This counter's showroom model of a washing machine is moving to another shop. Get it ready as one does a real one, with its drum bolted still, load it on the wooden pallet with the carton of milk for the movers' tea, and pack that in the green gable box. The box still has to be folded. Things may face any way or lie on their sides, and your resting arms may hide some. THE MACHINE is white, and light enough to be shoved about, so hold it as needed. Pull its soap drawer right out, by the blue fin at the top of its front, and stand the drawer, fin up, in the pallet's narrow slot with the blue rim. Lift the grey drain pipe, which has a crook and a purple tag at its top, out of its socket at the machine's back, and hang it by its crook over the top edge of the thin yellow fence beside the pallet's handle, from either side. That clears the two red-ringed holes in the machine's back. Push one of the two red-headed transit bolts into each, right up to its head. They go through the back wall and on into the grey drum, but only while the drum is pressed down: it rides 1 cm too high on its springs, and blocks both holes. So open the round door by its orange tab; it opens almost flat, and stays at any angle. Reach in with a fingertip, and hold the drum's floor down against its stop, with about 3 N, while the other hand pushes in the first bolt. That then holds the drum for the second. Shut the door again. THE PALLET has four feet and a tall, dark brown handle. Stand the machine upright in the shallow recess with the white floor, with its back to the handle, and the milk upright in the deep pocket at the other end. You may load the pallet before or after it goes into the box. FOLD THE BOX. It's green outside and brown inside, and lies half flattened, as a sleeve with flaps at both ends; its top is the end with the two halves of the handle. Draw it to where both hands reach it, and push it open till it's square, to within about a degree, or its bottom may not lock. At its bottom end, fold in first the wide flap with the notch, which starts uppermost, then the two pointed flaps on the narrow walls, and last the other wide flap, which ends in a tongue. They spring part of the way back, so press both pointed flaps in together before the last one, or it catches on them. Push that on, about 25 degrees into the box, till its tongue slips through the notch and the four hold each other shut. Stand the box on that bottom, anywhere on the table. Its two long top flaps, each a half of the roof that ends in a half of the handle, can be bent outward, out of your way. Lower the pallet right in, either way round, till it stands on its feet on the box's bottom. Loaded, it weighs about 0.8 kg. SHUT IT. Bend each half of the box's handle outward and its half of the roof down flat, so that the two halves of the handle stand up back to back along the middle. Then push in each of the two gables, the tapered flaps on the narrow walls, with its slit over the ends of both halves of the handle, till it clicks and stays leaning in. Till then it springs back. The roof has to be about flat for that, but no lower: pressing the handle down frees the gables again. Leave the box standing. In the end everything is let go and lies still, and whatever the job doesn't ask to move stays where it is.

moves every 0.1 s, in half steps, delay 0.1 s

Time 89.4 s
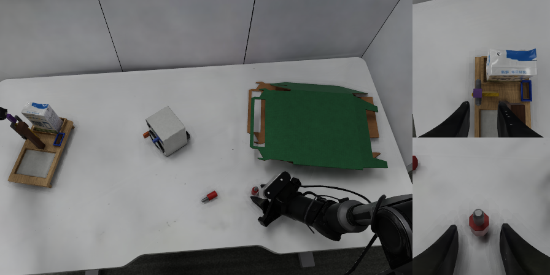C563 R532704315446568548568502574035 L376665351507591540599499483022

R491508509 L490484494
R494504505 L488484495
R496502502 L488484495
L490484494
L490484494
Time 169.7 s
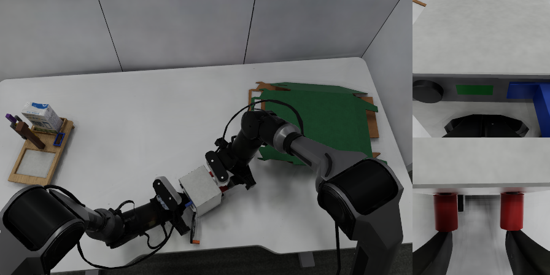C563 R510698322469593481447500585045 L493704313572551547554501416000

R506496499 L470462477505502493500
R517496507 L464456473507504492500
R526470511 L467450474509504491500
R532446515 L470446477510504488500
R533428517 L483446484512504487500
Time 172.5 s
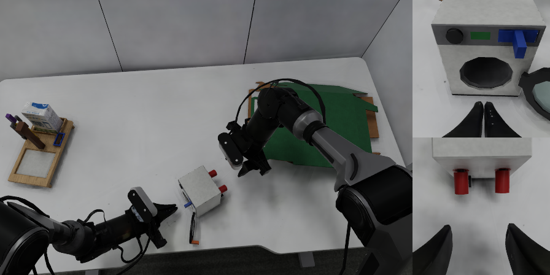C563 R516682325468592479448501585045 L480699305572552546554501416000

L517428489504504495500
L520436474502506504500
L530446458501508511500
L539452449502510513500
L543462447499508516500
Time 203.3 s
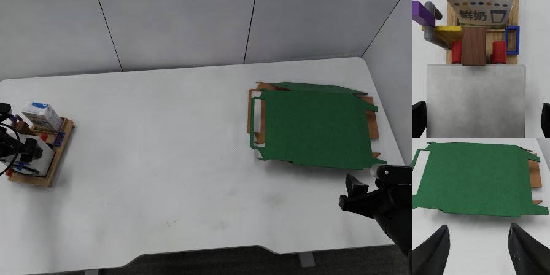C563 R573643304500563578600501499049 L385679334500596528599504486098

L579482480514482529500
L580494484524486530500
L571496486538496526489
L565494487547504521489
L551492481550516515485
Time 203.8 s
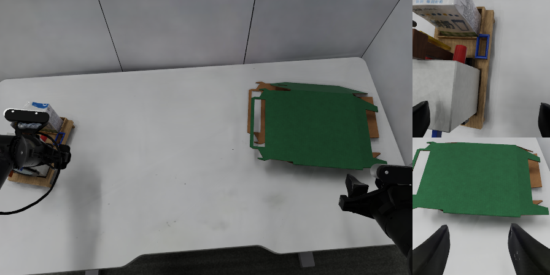C563 R573643304500563578600501499049 L404677330480587545596526494089

L542490476549526509490
L528490470547532505486
L518490469544534502490
L506490468542530503486
L499490467540526504490
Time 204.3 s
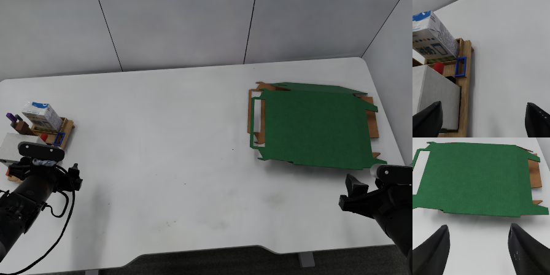C563 R573643304500563578600501499049 L411678325490569572594531484068

L487490466535520507486
L478490466532514506490
L469492471524506503486
L466494472518502500490
L459494476511498495486
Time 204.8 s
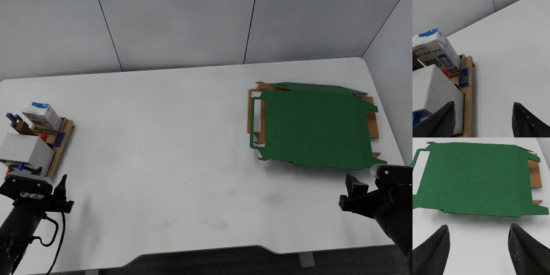C563 R573643304500563578600501499049 L408677318498549587591536481044

L455496478509496491490
L453502479504494487486
L451506478500494482490
L444510479497494477493
L439508482498494474500
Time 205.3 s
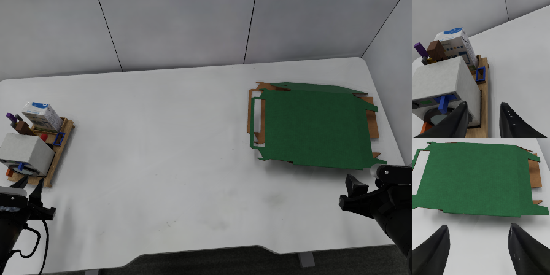C563 R573643304500563578600501499049 L399675314500544590595528487025

L431502488500500469500
L425500493500504464500
L436500492498506470500
L448504491496504475500
L468506489497502486500
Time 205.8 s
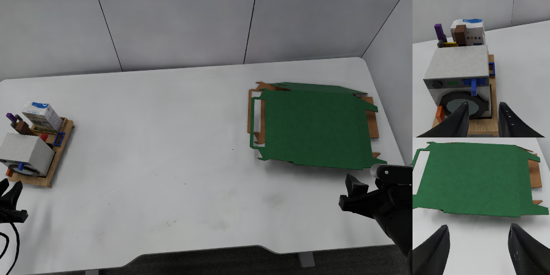C563 R573643304500563578600501499049 L388676313511542590599506485024

L478506493496500493500
L486506494
L485504497
L485504497
L485504497
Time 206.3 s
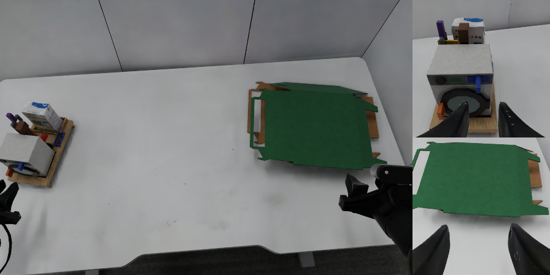C563 R573643304500563578600501499049 L387676312515542590599501483024

L485506497
L485506497
L485506497
L485504497
L485504497
L487504496
L489506496
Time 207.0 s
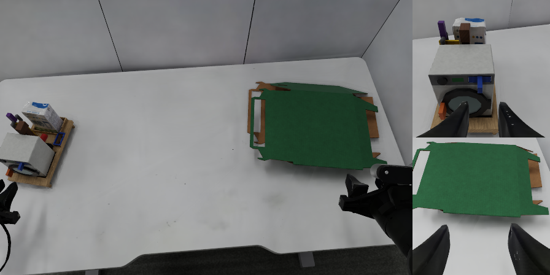C563 R573643304500563578600501499049 L386676312515542590599501483024

L489506496
L489506496
L489504496
L489504496
L489504496
L489504496
L489504496
L489504496
L490504498
L492504497
L495504498
L496504497
L497504499
L497504499
L497504499
L497504499
L497504499
L497504499
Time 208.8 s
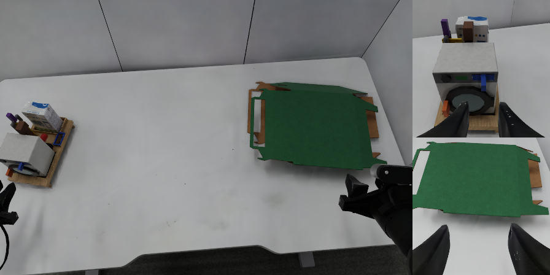C563 R573643304500563578600501499049 L385676312514543589599501484024

hold
hold
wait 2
L505510522501498502500
L507518539501496502500
L507516539
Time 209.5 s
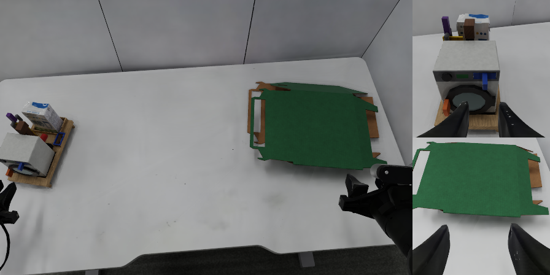C563 R573643304500563578600501499049 L385678314513543589599501485024

L506516535
L509516531499496498500
L510514529
L507510523
L507508519
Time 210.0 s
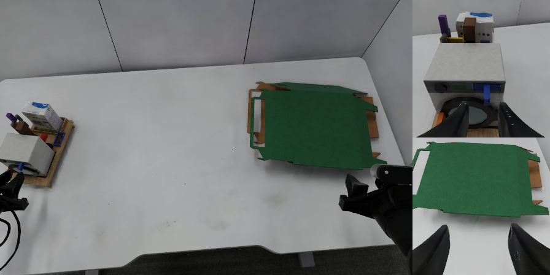C563 R573643304500563578600501499049 L386681320511544589599501487024

L505506518
L505506518
L503506519
L503504519
L501502515
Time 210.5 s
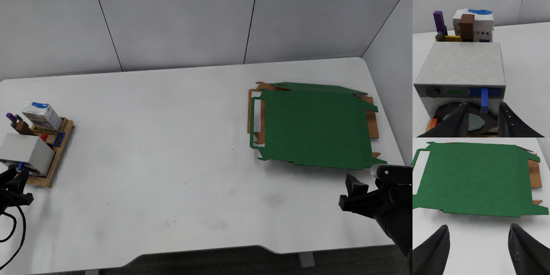C563 R573643304500563578600501499049 L387683324511544589599500487024

L501500511
L501498506
L503496505
L502496504
L502496504
L502496504
L502496504
L502496504
L502496504
L502496504
L502496504
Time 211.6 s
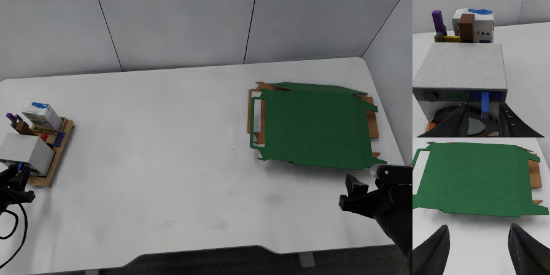C563 R573643304500563578600501499049 L387683325511544589599500487024

hold
hold
hold
hold
L498498501501500502477
L500498500501500502477
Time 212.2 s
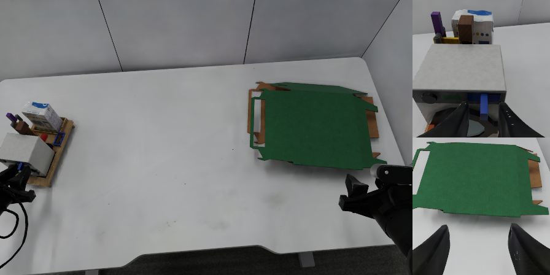C563 R573643304500563578600501499049 L387683325511544589599500487017

L500498500501500502491
hold
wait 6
L498500487
L496500475
L496500457
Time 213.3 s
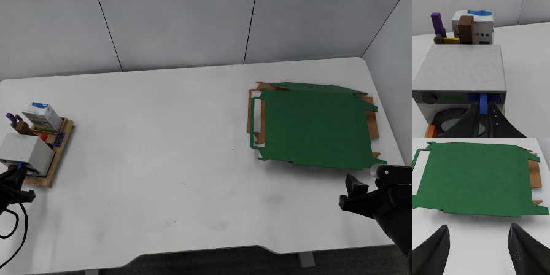C563 R573643304500563578600501499049 L387683325511544589599502487005

L494500445
L495500437
L495500437
L498484447
L501468457
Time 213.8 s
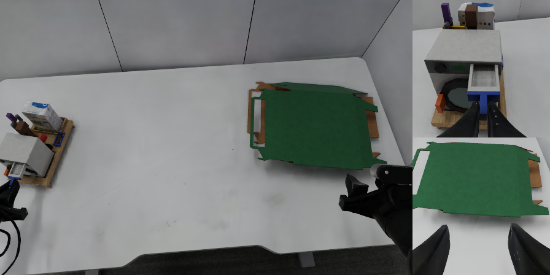C563 R573643304500563578600501499049 L385683313510544589599503487005

L516456474501502506495
L528452488503506514495
L551472503498512535495
L574494514493518548495
L579508518492522556495
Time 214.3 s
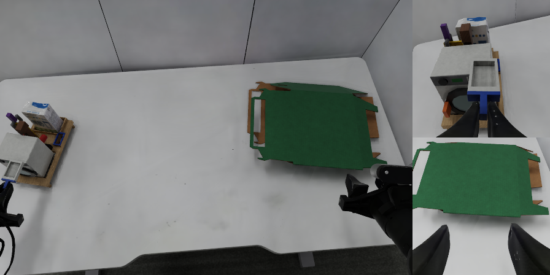C563 R573643304500563578600501499049 L389675311507545589597517484005

L567512517494522555495
L558512518494522550495
L552510518493522548495
L548510518491522545495
L545512518490520543495
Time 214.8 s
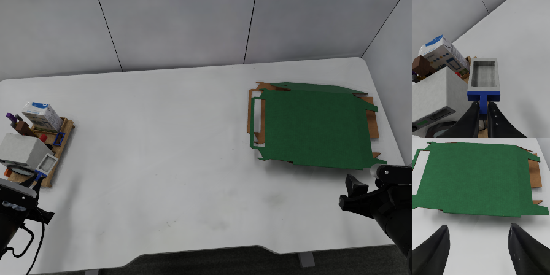C563 R573643304500563578600501499049 L403675316506550586579551466005

L543512519490520541495
L539510520490520541495
L531506525486520543495
L527502531483518547495
L519504537476516550495
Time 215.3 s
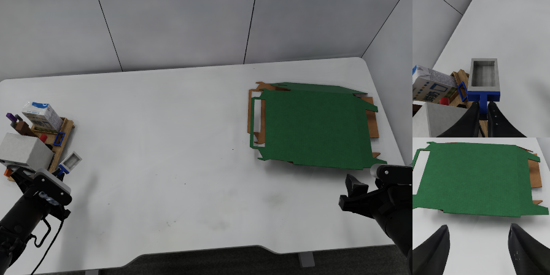C563 R573643304500563578600501499049 L414677321503558581550569448005

L513512538470514556495
L501514542466508560495
L496512545466506565495
L482510549459502566495
L470508551454500564495
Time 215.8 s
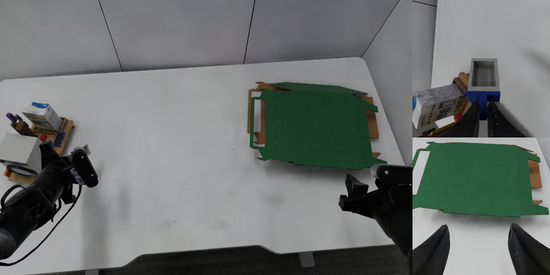C563 R573643304500563578600501499049 L416678330486571569519570431005

L457508549446500557495
L453508544442500550495
L448510542441504539495
L443508542442506532495
L436508542444510522495
